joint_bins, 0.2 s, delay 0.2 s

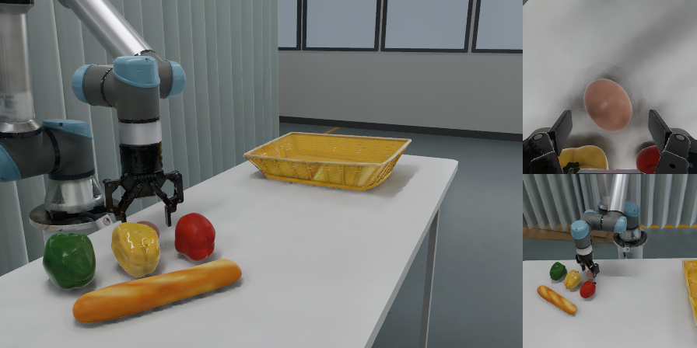R joints 111 -97 -120 -54 90 207, 481 45 36, 0 0 -100, 11 99 0, 79. Camera 1364 -224 393, -83 49 -27, 51 86 0

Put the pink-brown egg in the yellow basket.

128 128 128 129 128 128 111
